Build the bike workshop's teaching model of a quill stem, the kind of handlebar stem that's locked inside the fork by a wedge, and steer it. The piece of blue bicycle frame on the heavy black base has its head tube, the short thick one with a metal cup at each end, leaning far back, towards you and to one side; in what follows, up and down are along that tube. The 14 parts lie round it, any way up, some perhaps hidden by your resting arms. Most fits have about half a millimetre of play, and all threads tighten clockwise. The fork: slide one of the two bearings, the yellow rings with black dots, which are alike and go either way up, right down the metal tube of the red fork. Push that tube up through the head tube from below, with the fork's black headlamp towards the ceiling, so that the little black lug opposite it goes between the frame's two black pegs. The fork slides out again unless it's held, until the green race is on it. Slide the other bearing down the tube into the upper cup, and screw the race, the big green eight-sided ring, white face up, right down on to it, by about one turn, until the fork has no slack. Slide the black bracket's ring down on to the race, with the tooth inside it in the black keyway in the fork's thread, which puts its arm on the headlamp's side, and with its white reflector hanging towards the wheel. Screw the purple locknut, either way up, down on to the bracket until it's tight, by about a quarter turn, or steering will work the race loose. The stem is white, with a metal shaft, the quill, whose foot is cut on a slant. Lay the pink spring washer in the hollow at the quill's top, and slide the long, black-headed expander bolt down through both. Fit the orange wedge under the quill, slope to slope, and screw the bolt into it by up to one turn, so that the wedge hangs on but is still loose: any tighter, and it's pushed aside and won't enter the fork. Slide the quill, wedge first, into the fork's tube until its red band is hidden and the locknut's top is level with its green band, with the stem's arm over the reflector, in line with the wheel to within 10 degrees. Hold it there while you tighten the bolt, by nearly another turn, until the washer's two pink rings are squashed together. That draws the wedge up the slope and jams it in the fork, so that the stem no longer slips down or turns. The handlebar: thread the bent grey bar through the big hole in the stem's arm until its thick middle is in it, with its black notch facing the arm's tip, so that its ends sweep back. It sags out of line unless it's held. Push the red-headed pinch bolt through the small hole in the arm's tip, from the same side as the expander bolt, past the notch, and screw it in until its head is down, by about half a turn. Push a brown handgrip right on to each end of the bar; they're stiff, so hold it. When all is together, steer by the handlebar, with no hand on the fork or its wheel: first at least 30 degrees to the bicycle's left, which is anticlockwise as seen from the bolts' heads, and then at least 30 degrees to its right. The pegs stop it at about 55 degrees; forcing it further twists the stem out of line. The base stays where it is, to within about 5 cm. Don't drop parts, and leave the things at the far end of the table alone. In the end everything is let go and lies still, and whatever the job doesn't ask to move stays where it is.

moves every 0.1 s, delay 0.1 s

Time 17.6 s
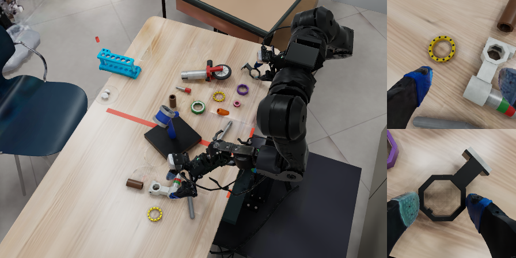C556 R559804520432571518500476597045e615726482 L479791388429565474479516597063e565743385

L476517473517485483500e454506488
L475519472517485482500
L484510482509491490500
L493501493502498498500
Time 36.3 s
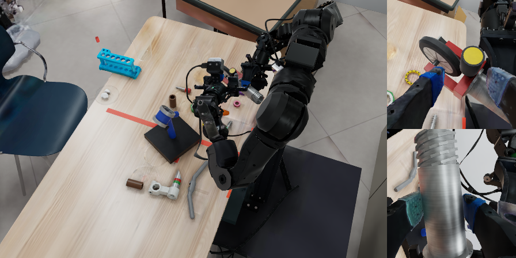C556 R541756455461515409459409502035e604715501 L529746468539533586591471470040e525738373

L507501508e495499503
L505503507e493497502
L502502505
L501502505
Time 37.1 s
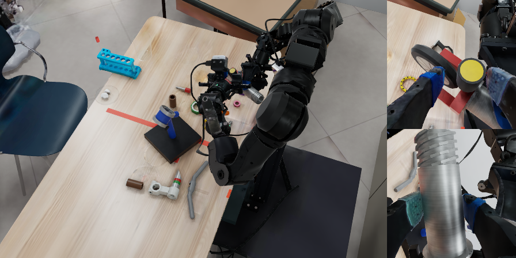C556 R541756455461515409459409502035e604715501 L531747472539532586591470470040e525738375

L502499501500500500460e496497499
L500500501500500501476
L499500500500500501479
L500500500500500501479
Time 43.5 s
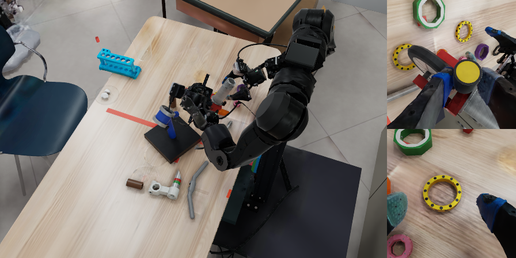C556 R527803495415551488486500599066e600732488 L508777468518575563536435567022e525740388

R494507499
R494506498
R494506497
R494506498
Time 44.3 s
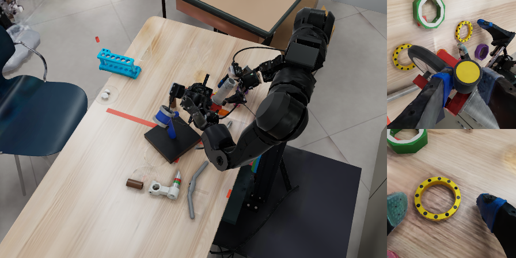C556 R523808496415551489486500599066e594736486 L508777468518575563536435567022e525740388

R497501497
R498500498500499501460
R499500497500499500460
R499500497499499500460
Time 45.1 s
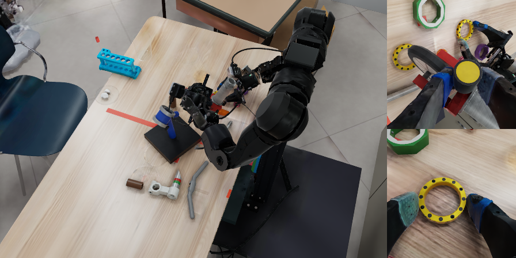C556 R523808495415551488486500599046e594735486 L508777468518575563536435567022e525740388

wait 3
R501484499
R502468498500500501490
R510458493499500504490
R517457485498501506490
R523458478498501507490
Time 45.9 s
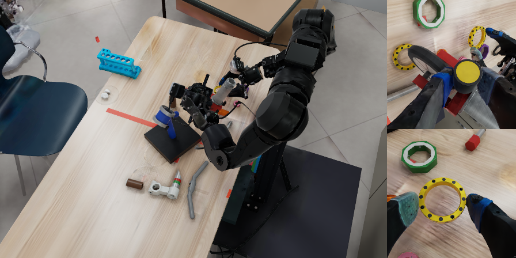C556 R526794491413547488487501599046e605728488 L508777468518575563536435567022e525740388

R524457479498501508490
R522454482498500510490
R521454484498500510490
R519453486498500511490
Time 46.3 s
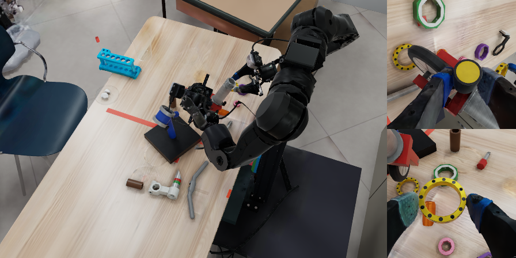C556 R534778484408537488489503599046e616717489 L508777468518575563536435567022e525740388

R517452486498500512490e519470497
R510451485498499514490e515475495
R504450483498498515490
R492456478498497514490
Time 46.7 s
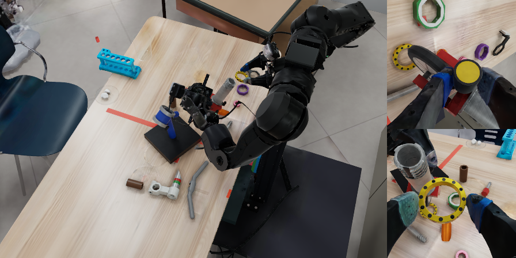C556 R539759478403519487488504599046e623707489 L508777468518575563536435567022e525740388

R483462474497496514490
R485480483498498509490
R491497493499499503490
R494505498
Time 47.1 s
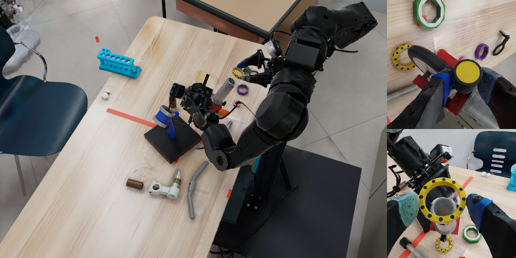C556 R535747470402504483483505598046e623707488 L508777468518575563536435567022e525740388

R495506499
R496507499
R496507499500500501490
R497506499
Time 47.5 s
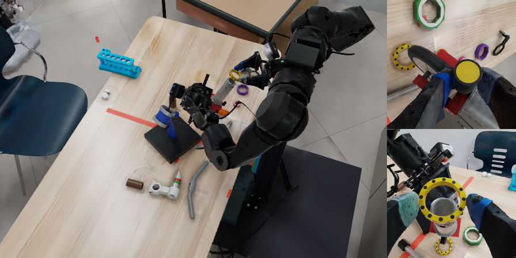C556 R532750470402504483483505598045e623710487 L508777468518575563536435567022e525740388

R499503500
hold
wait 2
R499503501501500499490
R498505501
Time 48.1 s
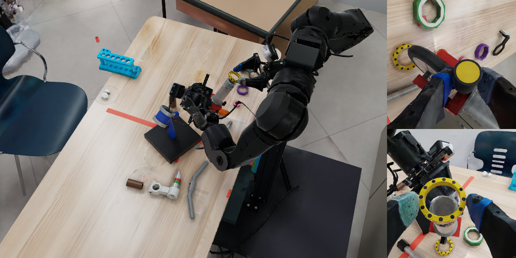C556 R532751470402504483483504598045e622712486 L508777468518575563536435567022e525740388

R498506500
R498507500
R498504500
R499502500
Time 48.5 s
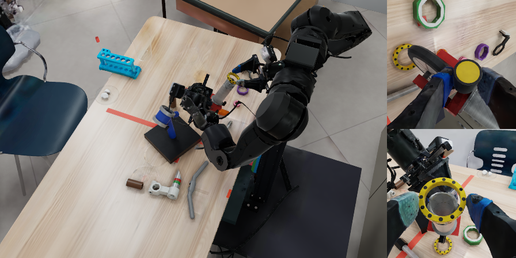C556 R531752470402504483483504598045e622713486 L508777468518575563536435567022e525740388

hold
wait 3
R500503500
R500505499
R499505499
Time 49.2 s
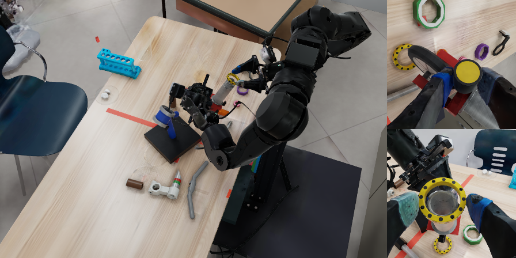C556 R531754470402505483483504598045e621714485 L508777468518575563536435567022e525740388

R498505499
R497505500
R497505499
R497506499
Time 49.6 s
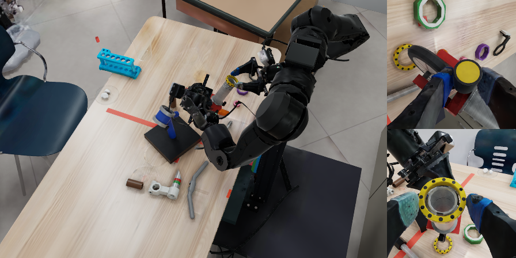C556 R530756469402504483483504598045e620716485 L508777468518575563536435567022e525740388

R497507499
R497506500
R497506500
R497506499
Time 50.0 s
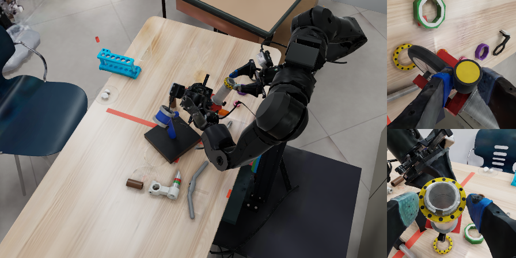C556 R529758469402504483483504598045e619719484 L508777468518575563536435567022e525740388

R498506499
R497506499
R497506499
R497506500
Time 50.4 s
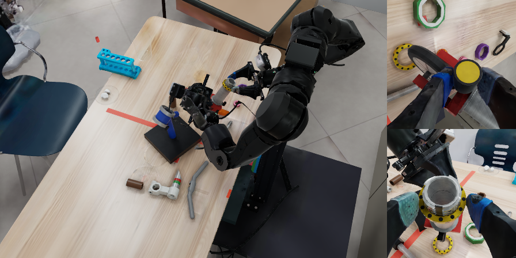C556 R528760469402504483483504599045e618721483 L508777468518575563536435567022e525740388

R497506500
R497506499
R498506499
R497506500
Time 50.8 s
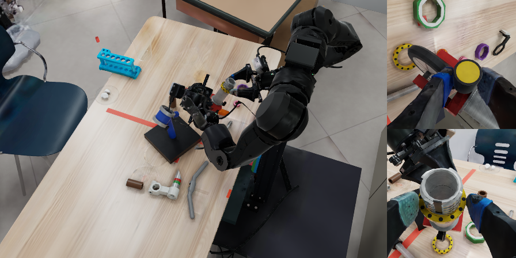C556 R526763468402505483483504599045e617723482 L508777468518575563536435567022e525740388

R497506499
R498506499
R498506500
R497506500
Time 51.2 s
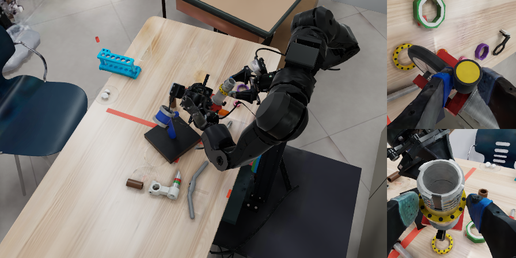C556 R525765468402504483483504598045e616725481 L508777468518575563536435567022e525740388

R497506500
R497506499
R497506499
R498505500
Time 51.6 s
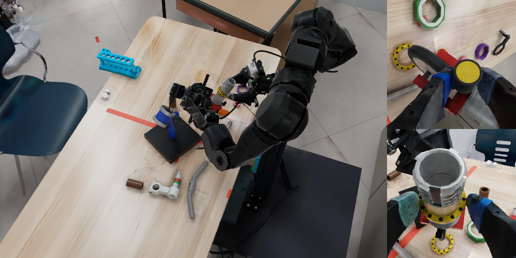C556 R524767468402505483483504598045e614727480 L508777468518575563536435567022e525740388

R498505500
R497506499
R497506499
R498506500
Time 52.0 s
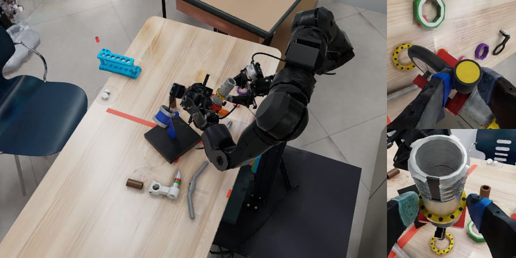C556 R523769467402505483483504599045e613729479 L508777468518575563536435567022e525740388

R498506500
R497506499
R497506499
R497506499
